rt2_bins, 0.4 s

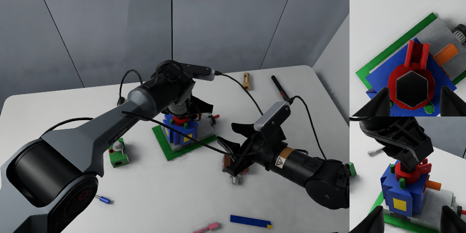R 272 -118 208, 74 52 -42, 58 -81 1, 47. L 388 -23 162, 35 -14 -93, -35 -94 1, 44. Camera 10 48 710, 55 -8 -83, -14 -99 0

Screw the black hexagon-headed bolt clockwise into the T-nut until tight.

0 128 128 128 128 128 128 133 131 127 121 128 128 129 159
